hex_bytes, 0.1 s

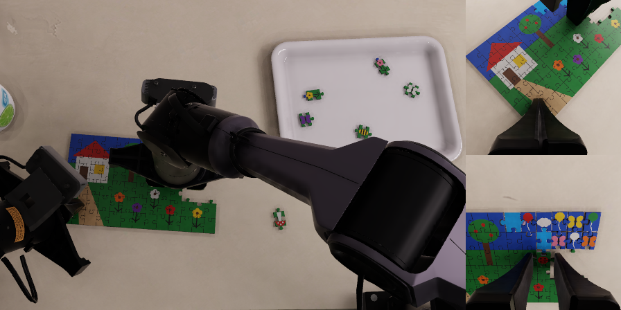R 4 818 204, 1 100 0, 100 -1 -7, 23. L -129 821 159, 41 85 33, 66 -3 -75, 0. Camera 836, 9 96 28, 100 -9 0

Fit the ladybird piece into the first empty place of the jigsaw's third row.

800800800800800800A56800800800800800800FFF
